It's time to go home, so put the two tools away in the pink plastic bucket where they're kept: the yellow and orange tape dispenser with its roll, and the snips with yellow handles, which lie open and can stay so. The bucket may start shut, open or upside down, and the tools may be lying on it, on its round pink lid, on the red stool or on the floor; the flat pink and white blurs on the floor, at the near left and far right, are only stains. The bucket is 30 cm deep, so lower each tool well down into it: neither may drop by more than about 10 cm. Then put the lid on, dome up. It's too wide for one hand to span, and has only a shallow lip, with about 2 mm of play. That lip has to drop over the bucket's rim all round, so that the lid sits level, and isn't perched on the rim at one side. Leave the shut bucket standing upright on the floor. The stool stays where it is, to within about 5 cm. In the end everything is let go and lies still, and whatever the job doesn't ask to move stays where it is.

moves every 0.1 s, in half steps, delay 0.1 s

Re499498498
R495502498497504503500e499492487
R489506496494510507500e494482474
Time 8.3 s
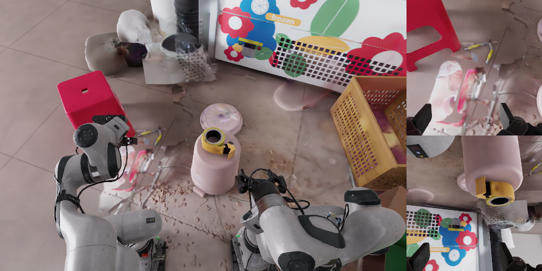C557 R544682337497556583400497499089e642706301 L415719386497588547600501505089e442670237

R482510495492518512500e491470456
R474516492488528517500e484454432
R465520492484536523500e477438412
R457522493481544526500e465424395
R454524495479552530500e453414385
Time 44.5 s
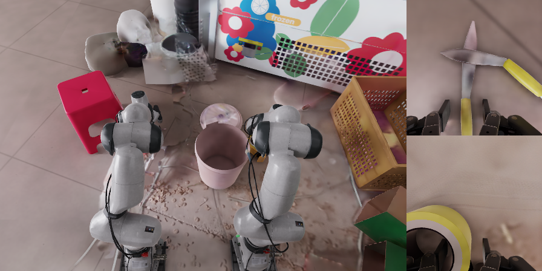C557 R595810435500600499588500452050e570663355 L418817464500600500535500406047e437682369

hold
R499500498500500500460 L500500500500500500460
R499500498500500500460 L500500500500500500460
R499500498500500500460 L500500500500500500460
R499500498500500500462 L501500497499500498466
R499500498500500500472 L500502496499500498475
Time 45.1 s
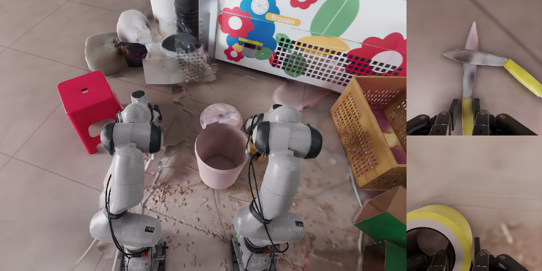C557 R595810436500600500588500453026e570663355 L418816464500600500535500406021e437682368

R503500497500502500478 L500502496497500499484
R503500497500502500478 L500502496498500501487
R503500497500502500478 L500502496498500501487
R503500497 L500502496498500501487
R503500497 L500502496
L500502496
L500502496
L500502496
L500502496
L500502496
L500502496
L500502496
L500502496
L500502496
L500502496
L500502496
R501482497 L500484496
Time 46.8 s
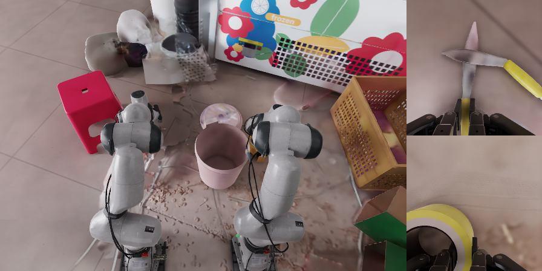C557 R595810436500600500588500452022e570662354 L418816465500600500535500406014e437681368

R501462497 L500464496
R503424492499506498490 L510424489498498501490
R502384490499510498490 L518384487500496500490
R503340474498524496490 L543342473503490503490
R507310457498534496490 L563318455506486504490
R510296440499544494490 L580310434505484506490
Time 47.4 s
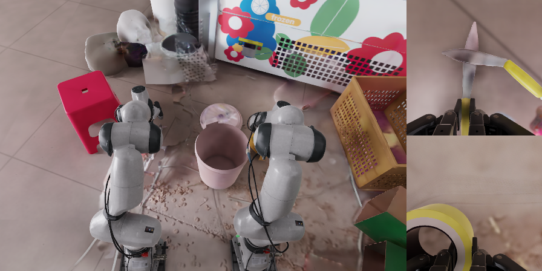C557 R599799434501600499583499445022e569657348 L421806464500600499536499407014e438676364

R514292430499548494490 L589310421504482505490
R516296424498550492490 L588316415506482504490
R515300423498552492490 L586320414506480504490
R518302425498554492490 L582324416506480504490
R519304427498554490490 L580324416506480504490
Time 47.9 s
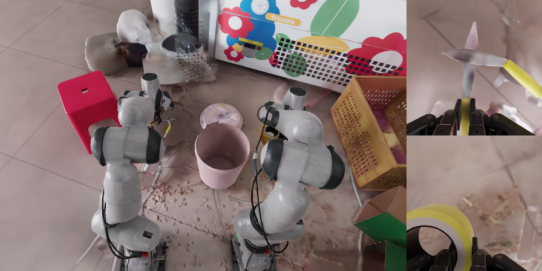C557 R604766422503600497562496421022e568645323 L439775453496600499543501410014e442658345

R524306429499554489490 L584328419508482503490
R531304433499554487490 L588332419508482503490
R533318443499548487490 L597344415508482503490
R530334451499544487490 L607354413508480503490
R524370467499532487490 L618372408508480503490
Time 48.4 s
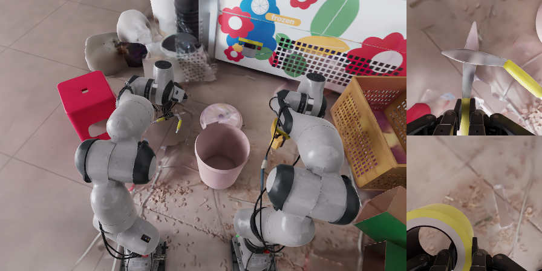C557 R608736409504600495533494406022e568642302 L456746440492600500552504415014e440647326

R519400478498524490490 L625384404509480505490
R514432491496516491490 L633404401509482505490
R511452499496510491490 L637420401509482505490
R509464505496504491490 L642440401508482503490
R509468505496502491490 L643456400508480503490
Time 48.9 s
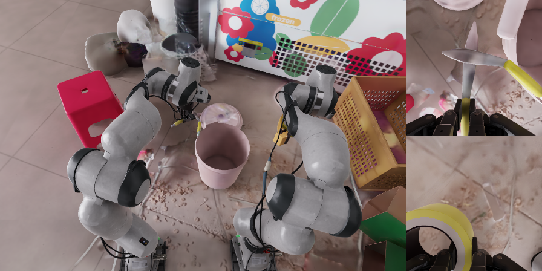C557 R610725404505600495521494402022e567642296 L482729422488599501560508421014e439644314

R509468505497502493490 L644470402508482503490
R510468507498502492490 L645480404508482503490
R510470507499502494490 L631484417508484503490
R507480506 L619486429507486501490
R504490505 L590486456507488501490
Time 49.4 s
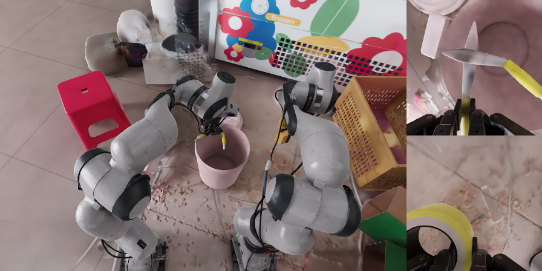C557 R610721405508600494520493402022e566642296 L508727402484599501567512427014e442643310

L568486475506490499490
R501504502 L542484496505492497490
R500504500 L527482505505494497490
L518482509504496498490
L516480510
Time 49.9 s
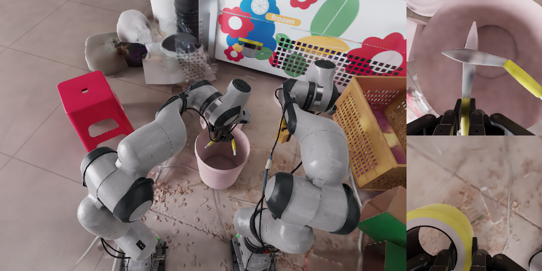C557 R611721405508599493519492402022e566642297 L517727396483599502569513429014e444644310

L516482510
L516482510505498496490
L512484508
L509490505
L505496502
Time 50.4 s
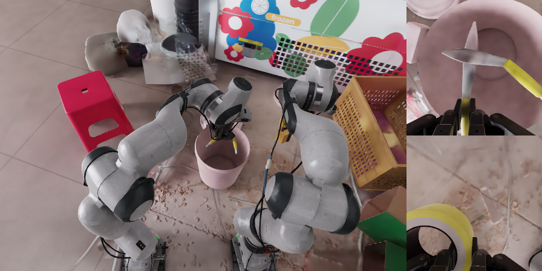C557 R611721405508599493519492402022e566642297 L519725396484599503570514430014e445644311

hold
hold
hold
hold
hold
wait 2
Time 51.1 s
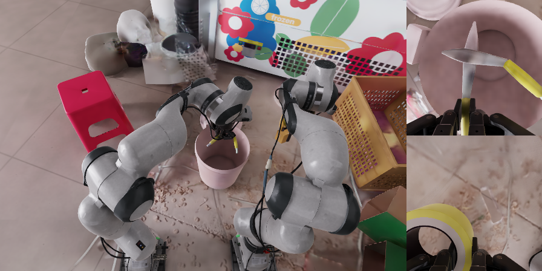C557 R611720405508599493519492402022e566642297 L519725397484599503571514430014e445644311

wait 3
L501520502
L502538504
L502578504
L501610502
L498634501
L496646500
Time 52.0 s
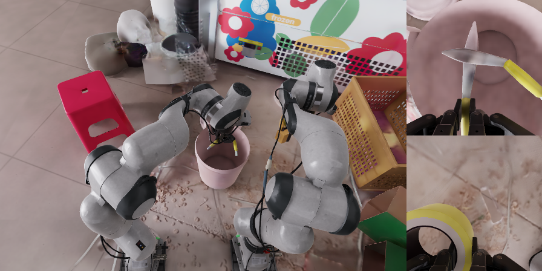C557 R611720405508599493519492402022e566642296 L520735397485599504570513430014e446644313

L495650498
L493650499
L493652499
L494652501
L494652501
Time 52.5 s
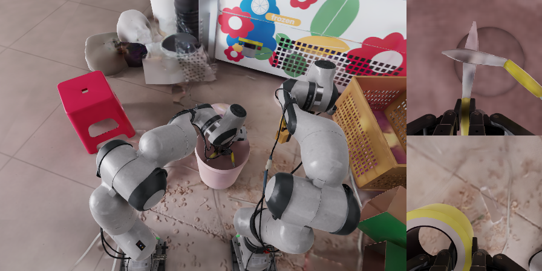C557 R611721405508599493519492402022e566642296 L520764397484599503570514430014e452647319

L495652503
L495636503
L495620504
L495598504
L496582506
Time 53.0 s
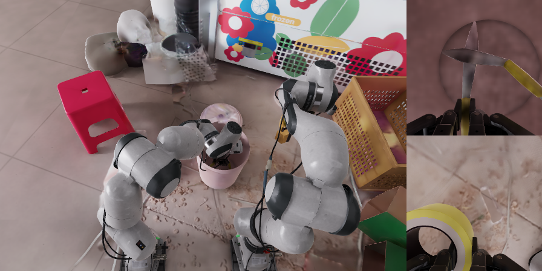C557 R611720405508599493519492402022e566642296 L520791396484599503569514429014e460653329

L496560506
L497546503
L497528503499496498526
L498514505501496497526
L498504505501498497525
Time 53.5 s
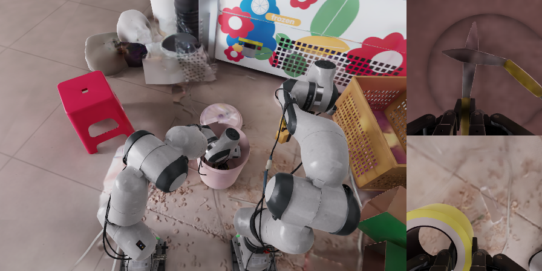C557 R611720405508599493519492402022e566642296 L519802396484599503570514430019e465657334

L499500507501498497517
L498500505502498499508
L498500505
L498500505
L497500503
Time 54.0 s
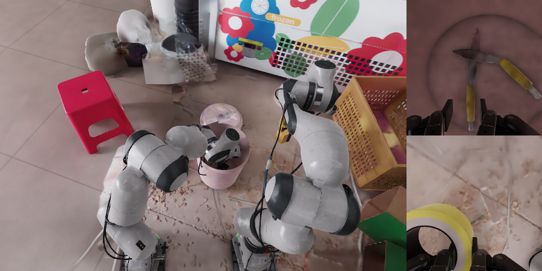C557 R611721405508599494519492402022e566642296 L519802397484599504570514430040e465658334

hold
hold
hold
L502500495
L502500495
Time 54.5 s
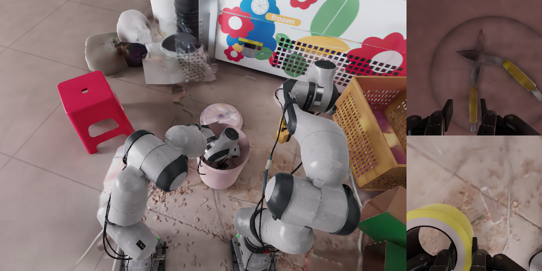C557 R611721405508599494519492402022e566642296 L519802398484599504570514431040e464658334

L503502497
L499502498
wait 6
L502480499
L502460499
L500416500
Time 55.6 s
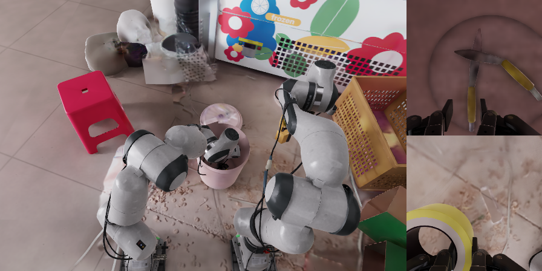C557 R611721405508599494519492402022e566642296 L519802397484599504570514430040e464657334

L497374499
L494332496
L494306492
L494294487494502501500
L492292484493502499500
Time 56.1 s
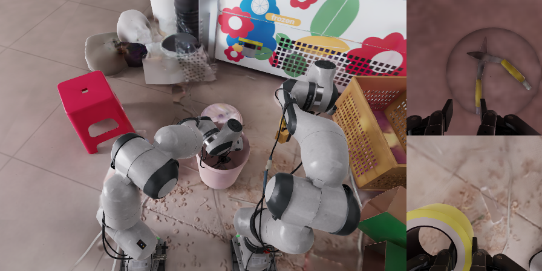C557 R611721405508599494519492402022e566642296 L520781399484599507571516432040e457651326

L493296481491502500500
L495302480491504500500
L498320490490502498500
L497338499489502496500
R481500498 L493372532487496491540
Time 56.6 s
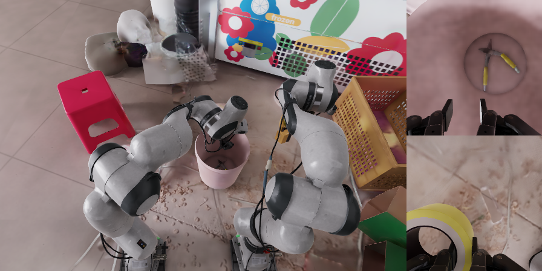C557 R611721405508599494519492402022e566642296 L519745400484598508572517433040e448645315

R463500495500504500490 L489400562485492487540
R416500490500508500490 L483428605482486480540
R373500484502514499490 L480448637482484475538
R339500476502518499490 L479472660480480472530
R322498468502522499490 L484488670479478470521
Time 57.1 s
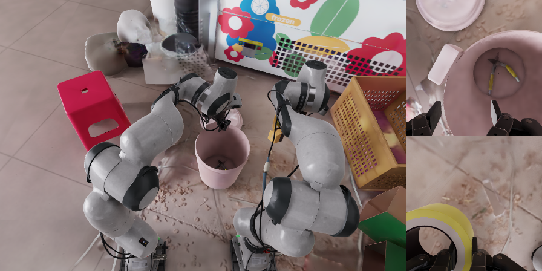C557 R600721405508600494518493402022e565642294 L514728417494600504580507440073e446646318

R319498461502524499490 L490520668479478468512
R321498457500524500490 L497544665480478467500
R326498457500524500490e489510452 L502580647482478466500
R328500458500524500490e492508464 L508604635484478466500
R330500462500526500490 L513626622488478464500
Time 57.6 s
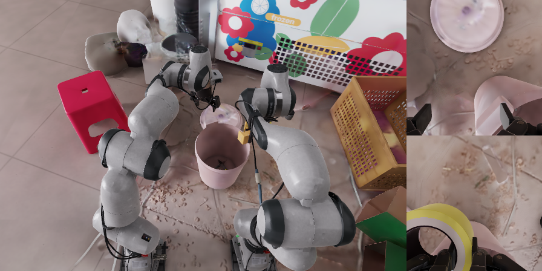C557 R565721402507600496508495400022e560643285 L506736446513599496590487458089e450655339

R331500464500526500490 L513636613490480465500
R351500468500524500490 L512640607491480467500
R369498470499522498490 L511640605493480466500
R407498479497518499490 L514638606493480466500
R434496486498516501490 L515640608495480465500
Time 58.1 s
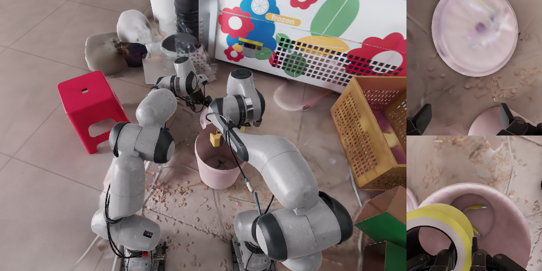C557 R535722396506600497498497400022e559644282 L503764465531595494592468476089e450670357

R464494495498512501490 L514638610495480465500
R482492499498510501490 L515640612495480465500
R490492502498508501490 L518624604496482469500
R491492504498508501490 L519610597499484470500
R491492504498508501490 L524576579502488475500
